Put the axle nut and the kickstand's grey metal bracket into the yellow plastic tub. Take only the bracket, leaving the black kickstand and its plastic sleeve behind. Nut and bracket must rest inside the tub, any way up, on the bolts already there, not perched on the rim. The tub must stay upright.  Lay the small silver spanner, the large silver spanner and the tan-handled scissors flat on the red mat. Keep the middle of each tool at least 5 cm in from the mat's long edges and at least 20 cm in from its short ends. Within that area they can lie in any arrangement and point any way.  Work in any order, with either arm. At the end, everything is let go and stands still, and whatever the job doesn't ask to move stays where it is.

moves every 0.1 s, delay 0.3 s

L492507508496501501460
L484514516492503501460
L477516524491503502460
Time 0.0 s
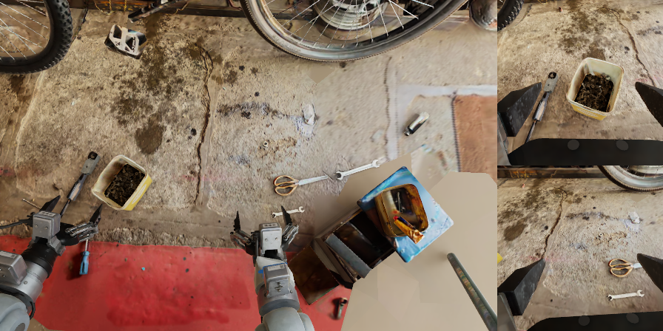C576 R511699279487556582599503514102e541643130 L408702282516557581598500481102e371645138

L476518525490503502476
L479518524490504502488e472500545
L478519525490504503500e469495547
L479523524490504504500
L482523522490504502500
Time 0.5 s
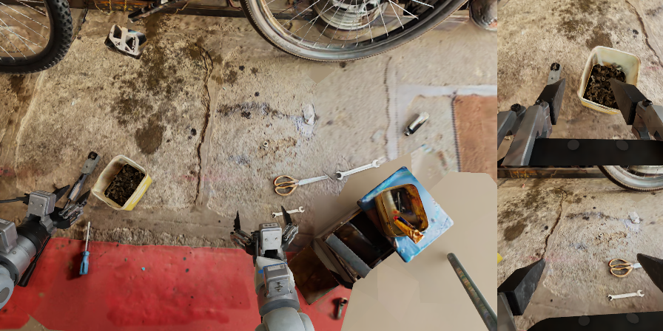C576 R511699279487556582599503514102e541643130 L401710290519569570597498475051e364647152

L480525521490504504500
L481527521489504504500e470471560
L483527519489504504500e479472559
L481528520490504505500
L487530519490504504500
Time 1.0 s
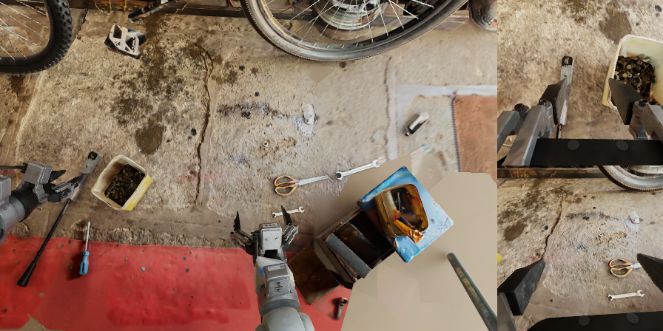C576 R511699279487556582599503514102e541643130 L392721301521581554595496469049e346639179

L487528517490503504500
L489518512494502503500e503486535
L493515508495502503500
L496517505495502503500
L498515506496501502500
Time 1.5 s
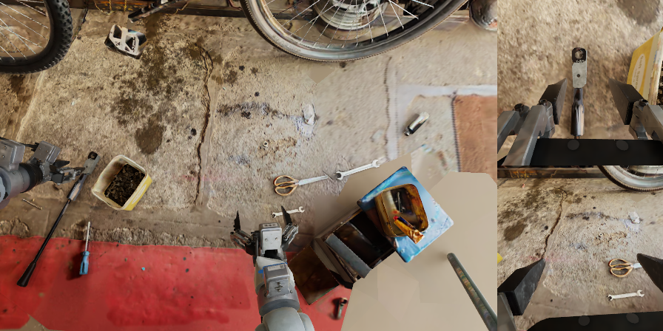C576 R511699279487556582599503514102e541643130 L386733309520590538593495463049e343629204

L497513504496501501500
L497510503496501501500e506492519
L497508503497501502500e504491518
L497507504498501502500
L499508503498501501500
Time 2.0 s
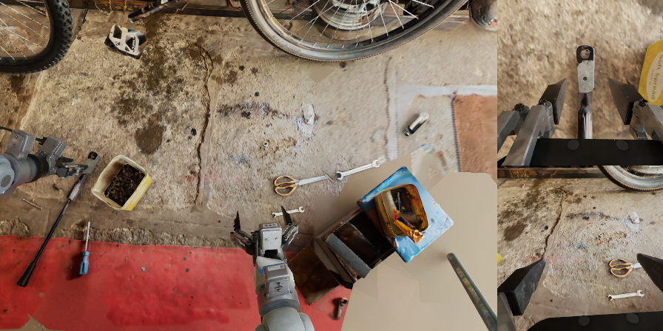C576 R511699279487556582599503514102e541643130 L385740312519593531592494461049e347628214

L499508503
L498506503498500501500e504492513
L498503501e501492511
L497500502
hold
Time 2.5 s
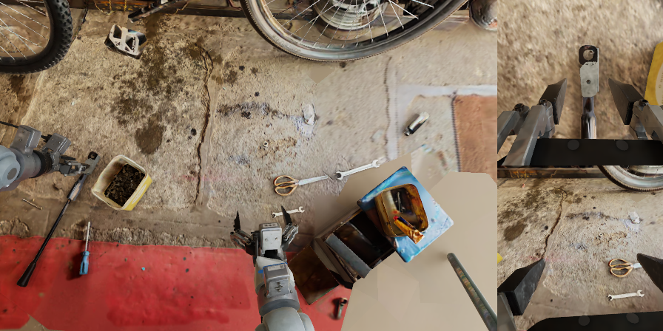C576 R511699279487556582599503514102e541643130 L385744313518595527592494460049e350626220

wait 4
L503512502
L506524504
L506526502
L501520503
L498513503
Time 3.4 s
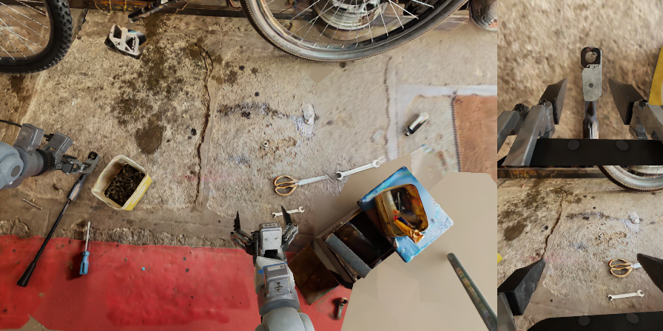C576 R511699279487556582599503514102e541643130 L385747315517595526591494460049e352625224

L499509502e507498508
L499505501e503495507
L497503500
L499502500500501501460
L501501500500501500460
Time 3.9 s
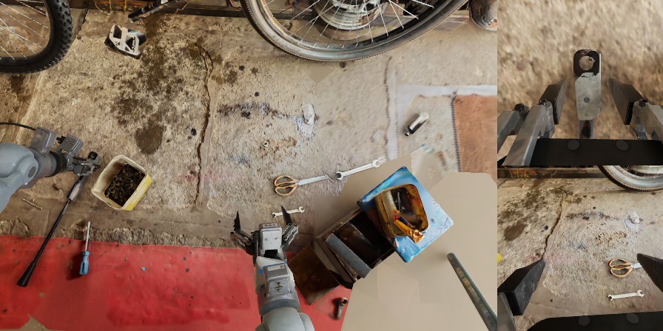C576 R511699279487556582599503514102e541643130 L387755316518595526592494460049e360628228

L502500500500500500464
L500500499500500500475
L501500499500500499475
L500500499500500499475
L501498504
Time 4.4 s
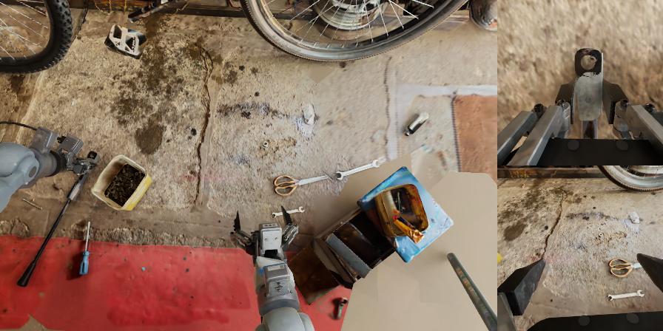C576 R511699279487556582599503514102e541643130 L387755316517595526591495460026e360627229

L502496508
L503491509
L503486507
L502479504
L502473504e481482501
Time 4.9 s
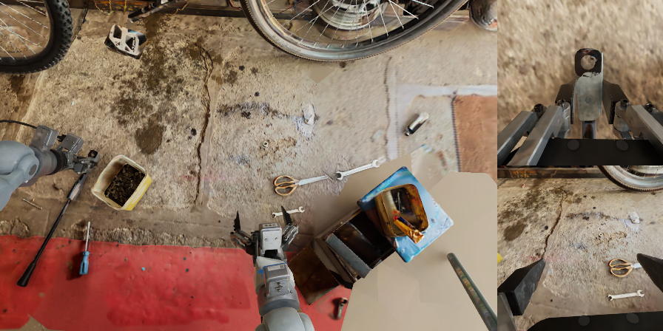C576 R511699279487556582599503514102e541643130 L387754317517595526591494460026e360627230

L503481504e487486502
L502493501
L502500498
hold
hold
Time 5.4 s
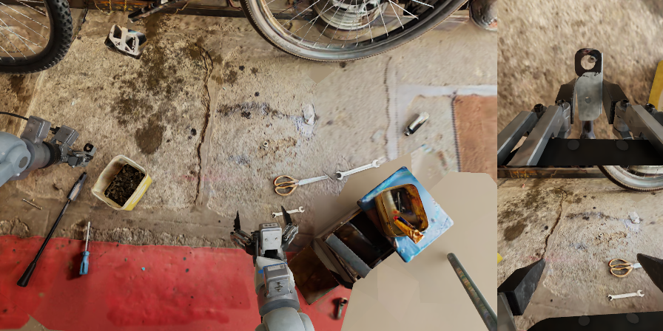C576 R511699279487556582599503514102e541643130 L388746319517595526592494460026e355622230

hold
L501487499499498501490
L502473498498496501490
L513458497498495500490
L521452493498494500490
L528458484497497503490
L535466477496497502490e493466513
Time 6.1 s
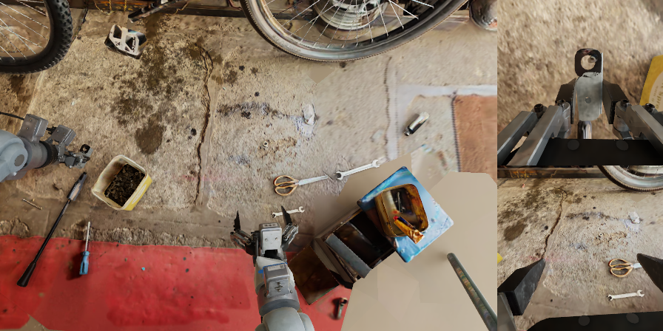C576 R511699279487556582599503514102e541643130 L388739317515596524594494465026e352618230

L537478476497497501490
L533487480498497501490
L530492480498497500490
L532497482498496499490e508493511
L533502481497496499490e512493514
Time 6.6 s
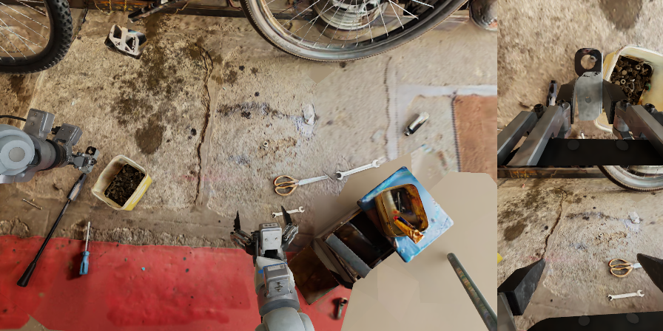C576 R511699279487556582599503514102e541643130 L402723308509598519597495476026e346602235

L528504482498497501490
L518517489
L510528494499500500490
L502530496e516507509
L499518500e511499509
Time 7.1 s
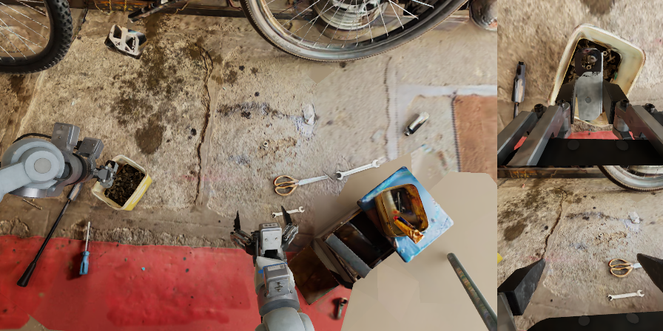C576 R511699279487556582599503514102e541643130 L416724299508598516599495484026e350602239

L498513502
L499513504
L500514501
L500512500
L501509501e509497507
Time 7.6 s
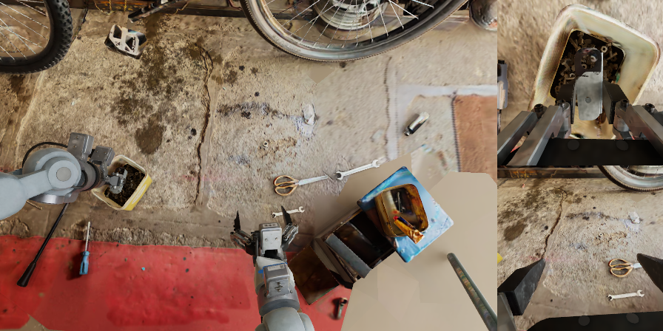C576 R511699279487556582599503514102e541643130 L418734298508598515599495484026e356605242

L501508501e509495508
L499507502
L499506503
L501507502
L501505501
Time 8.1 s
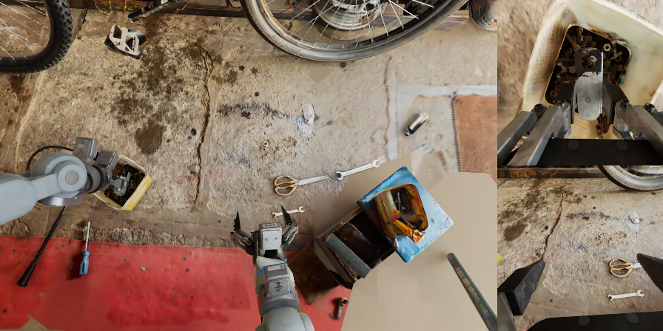C576 R511699279487556582599503514102e541643130 L418740297508599515599494484026e359606244

L500502500500499500514e505496505
L501500501500499500511e504495505
L501499503500500500509
L501500502
hold
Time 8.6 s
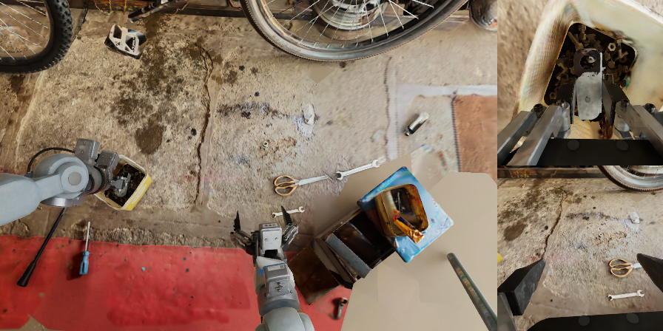C576 R511699279487556582599503514102e541643130 L418742297508599515599494485031e361606244

hold
hold
hold
hold
hold
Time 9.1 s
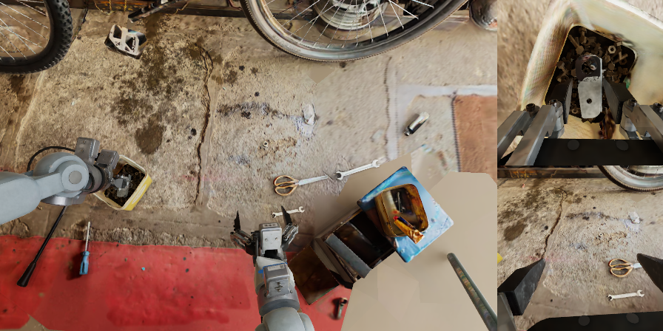C576 R511699279487556582599503514102e541643130 L418742298508599515599495485036e361605245

hold
L500483500
L500466500
L491455502
L484452501
L474464501
L473475502
L470482500
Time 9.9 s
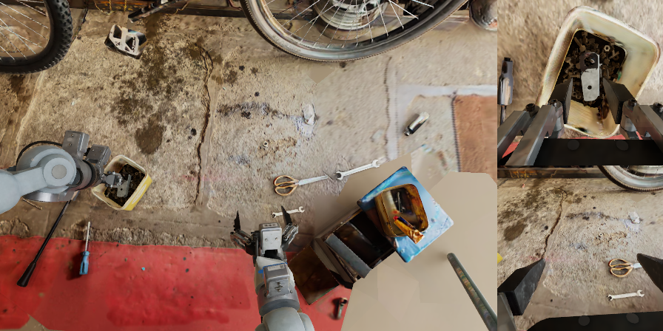C576 R511699279487556582599503514102e541643130 L415729298508599514599495485036e354598244

L478488500e490481496
L478489500e491480496
L472485500
L464483501
L477489500
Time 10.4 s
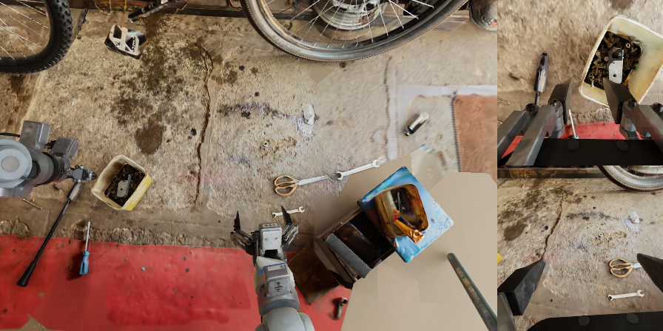C576 R511699279487556582599503514102e541643130 L402718298509599515599494485036e344588238

L478489501
L473486499e491480492
L467485501e490477492
L475489501
L470484500
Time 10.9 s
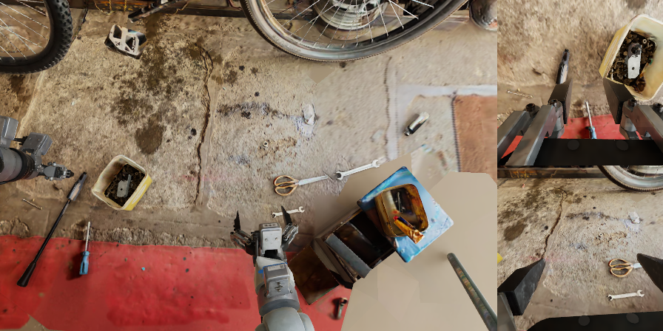C576 R511699279487556582599503514102e541643130 L389711298509599515599494485036e338582233

L462477500
L473483502e491485489
L492495502e500490500
hold
hold
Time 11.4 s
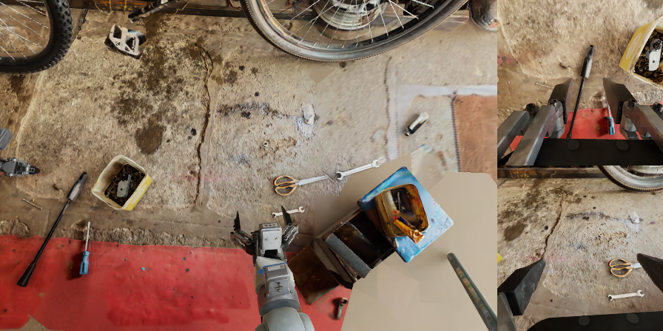C576 R511699279487556582599503514102e541643130 L373703299508599515599494485036e332574227

hold
hold
R510507505498508500460
R520514509497515499460
R524517512496518498460
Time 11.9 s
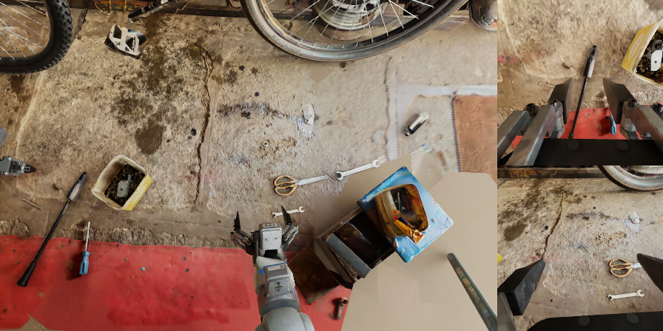C576 R511699279487556582599503514102e540644130 L372702299508599515599494485036e332572227

R525519512496519498475e479517521
R524518513496519498487e484516526
R523519512495518497495
R522519513495518498500
R524520513495518498500e482514535
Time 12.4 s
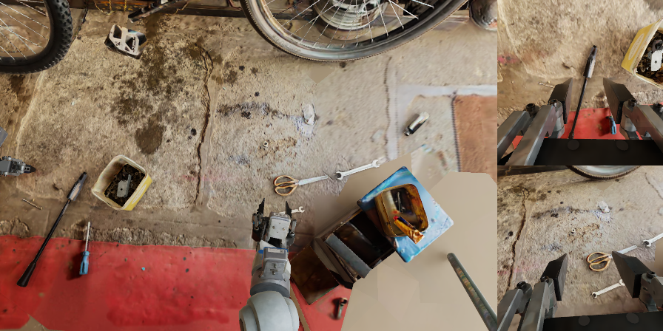C576 R523707284512561578599500485051e529651136 L372702299508599515599494485036e332572227

R528520513495519497500e490512539
R527519515496518497500
R513513511497510499500
R516514509497510500500e503503527
R525519510497514500500e506503536
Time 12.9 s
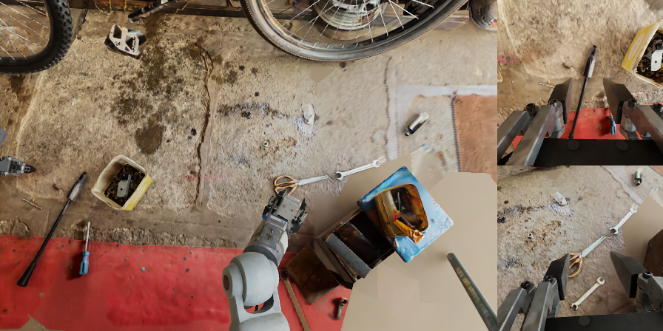C576 R537716289540566563588492453049e519658153 L372702299508599515599494485036e332572227

R522514512497511499500
R521516511498510502500
R524519511499512503500e508499533
R529521511498514502500e514497537
R530519514499511502500
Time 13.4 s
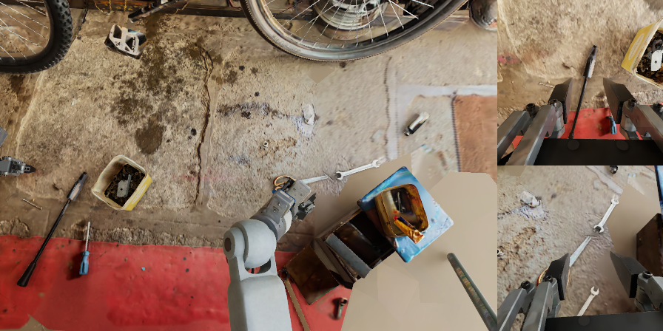C576 R546724294552569551576489436049e516660168 L372702299508599515599494485036e332572227

R528520515501509504500
R530522512501509504500
R521515507500507503500e518494520
R520514507501506503500e522492519
R526516512502505502500
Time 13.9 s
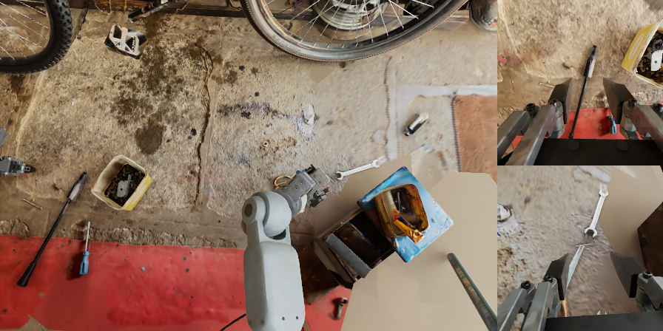C576 R559734301556573539562494422049e519659184 L372702299508599515599494485036e332572227

R526520512502505503500
R520514507501504502500
R517512504500503501500
R515512506e512492516
R515511505500502500500e514491516
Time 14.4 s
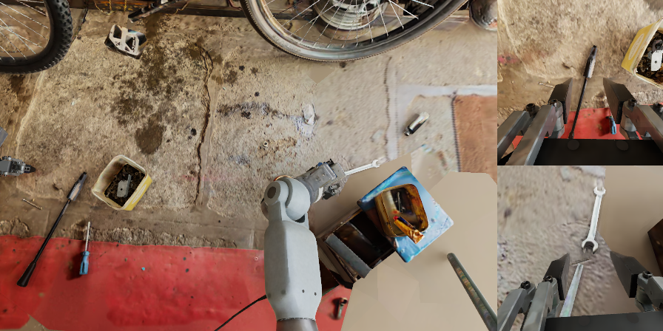C576 R570743306556575536554500416049e525655195 L372702299508599515599494485036e332572227

R513508505
R508507504500501500500
R507506502
R506505502
R506505502500501501500
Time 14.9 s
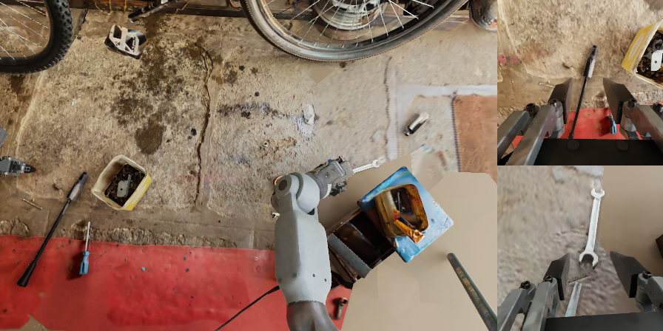C576 R576748309556575535552501414049e529652202 L372702299508599515599494485036e332572227

R506505503
R506504503e507494508
R504503501e508495505
R504500501
hold
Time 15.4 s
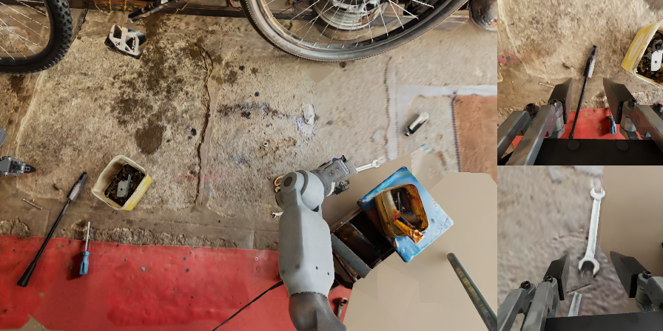C576 R579751310555576534550502414049e529650205 L372702299508599515599494485036e332572227

hold
hold
R509505502
R517510504501499500500
R516511502
R511510500
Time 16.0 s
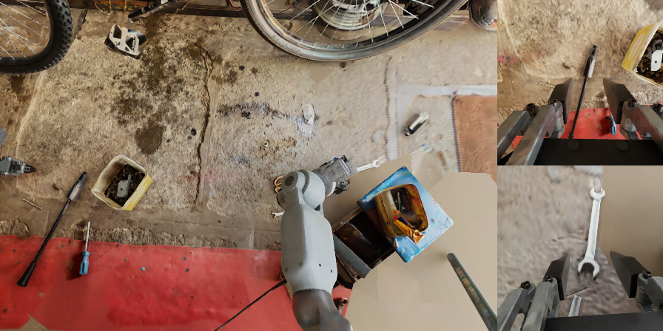C576 R580752311556576534551502414049e531649207 L372702299508599515599494485036e332572227

R505507501
R502504501
R501503501
R500502501
R498501501
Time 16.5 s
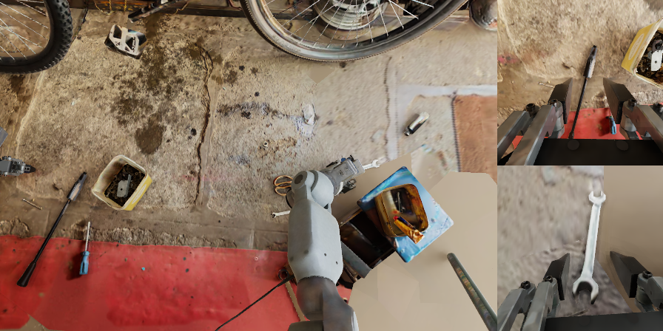C576 R586756312555575535551503414049e531646213 L372702299508599515599494485036e332572227

R499501501
R499501501500500500460
R499501501500500500460
R498501500499500500462
R499501499499500500471
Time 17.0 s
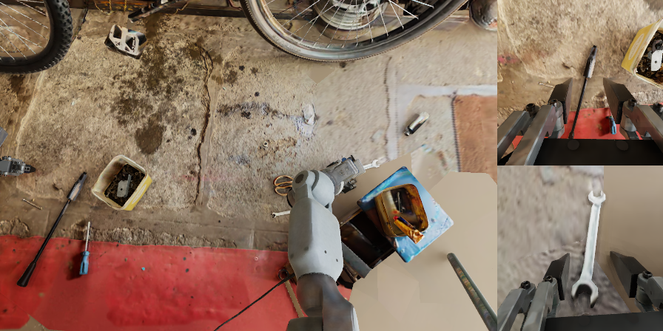C576 R587756312556575535551502414043e531645214 L372702299508599515599494485036e332572227

R499501499500499501471e504499499
R499501500500499501471
R500495499
R500489499
R501478501
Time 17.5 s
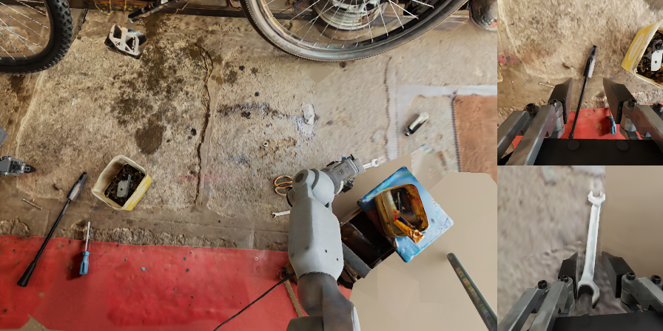C576 R586756313555576535551503414029e532645214 L372702299508599515599494485036e332572227

R501470503
R500479505
R499491505
hold
hold
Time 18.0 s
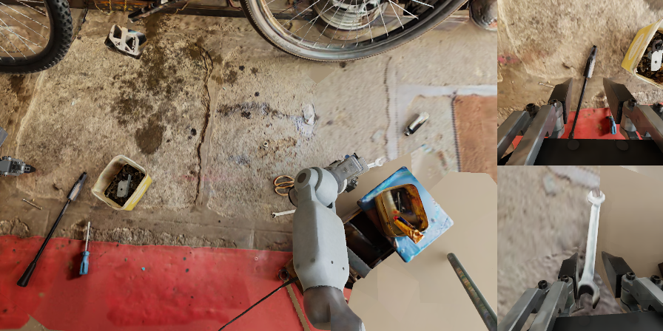C576 R586749312555576534551501414029e535647208 L372702299508599515599494485036e332572227

hold
hold
hold
hold
hold
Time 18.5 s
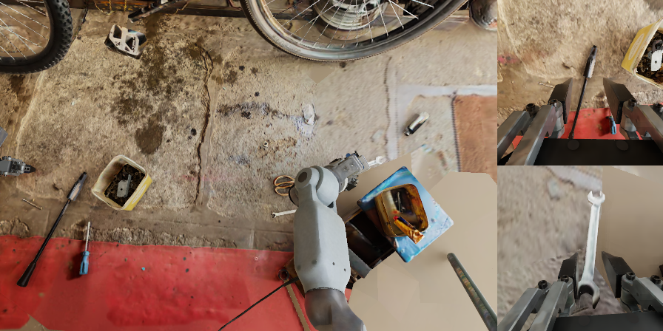C576 R586748312555576535551502414029e536648207 L372702299508599515599494485036e332572227

R497485496
R494470493501498500490
R485460486504494501490
R477458477505491502490
R470464469506487504490
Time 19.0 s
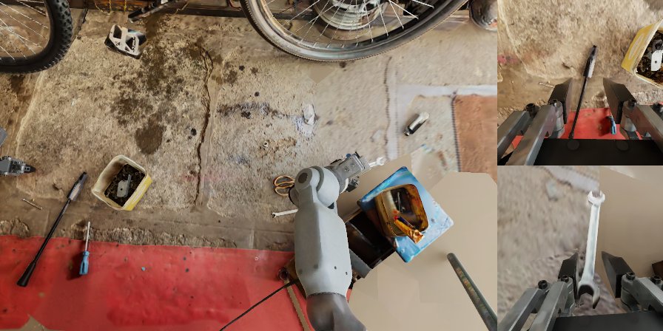C576 R586744311555576535552502414029e538648202 L372702299508599515599494485036e332572227

R467467467508485505490
R472475469507486504490
R474481473506488504490
R477484475505489504490
R478487474504488504490
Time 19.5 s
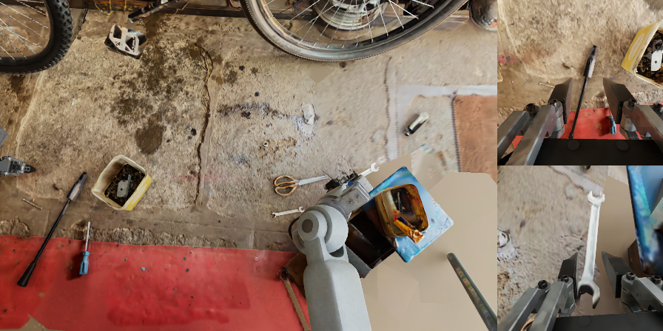C576 R574727297542575551567512427029e549650172 L372702299508599515599494485036e332572227

R478488473504487504490
R481490474503489503490
R480491474503489503490e511480466
R478491474503487503490e512476467
R481494475502488502490
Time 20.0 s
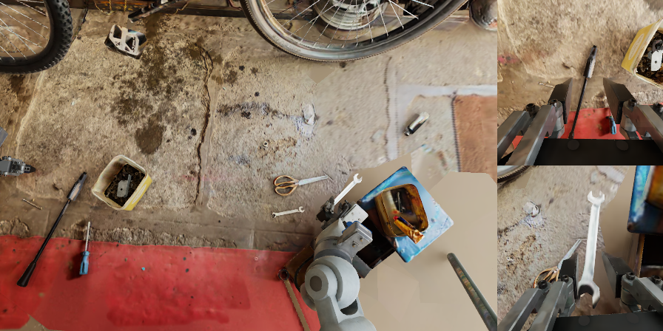C576 R562720284524573564580523444029e559641150 L372702299508599515599494485036e332572227

R482495474501488502490
R479495473501487502490
R482496475501488501490
R481498474500488500490
R479498473500487499490
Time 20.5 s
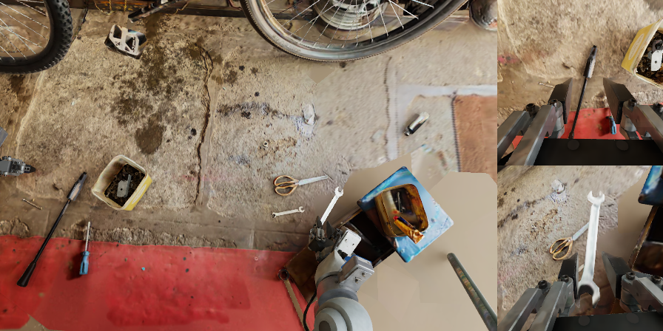C576 R550716271505571570589529465029e566629136 L372702299508599515599494485036e332572227

R480499475500488500490
R480501475499488499490
R480502473499486497490
R480502477500488498490
R481506476499488497490e505487496
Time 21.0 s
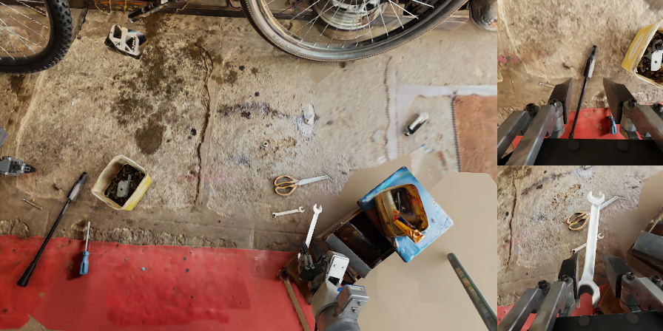C576 R540716257489571569595528486029e573616130 L372702299508599515599494485036e332572227

R478508473499486496490
R482507477499489497490
R482509478500489497490
R479511476501486495490
R484511479499489497490
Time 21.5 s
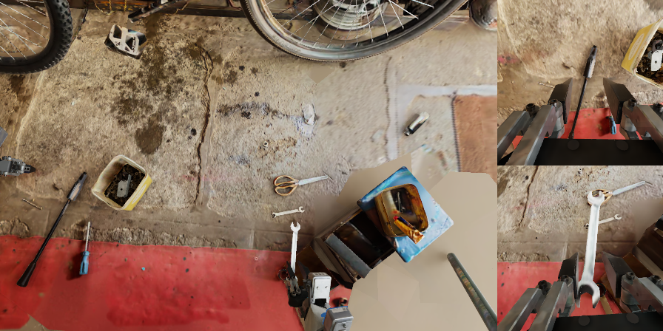C576 R531718245478573565597522508029e578608129 L372702299508599515599494485036e332572227

R486514480499489497490
R484518479501486495490
R487515483500490497490
R489517485501489497490
R487522485503485495490
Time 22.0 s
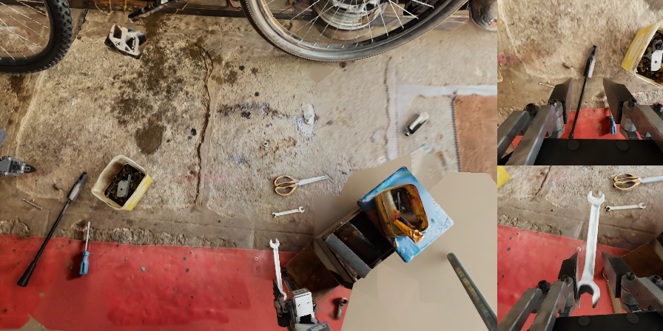C576 R522724234470574560594514531029e580605131 L372702299508599515599494485036e332572227

R492519487500490497490
R493521490500490498490
R491527490502484497490
R495521491501490498490
R498521495501490499490
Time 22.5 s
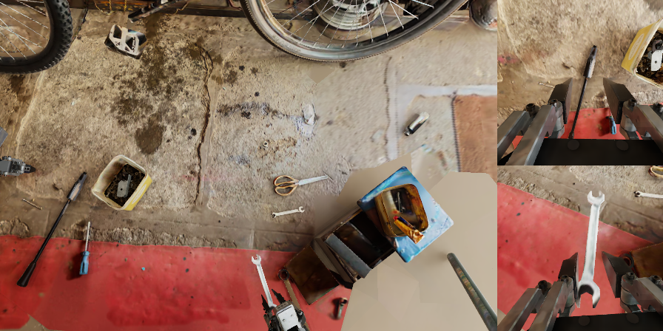C576 R516733226462575554586507551029e580608134 L372702299508599515599494485036e332572227

R495525496501486499490
R500522497500490499490
R500517500501492499490
R499517500501491500490
R499517499500492500490
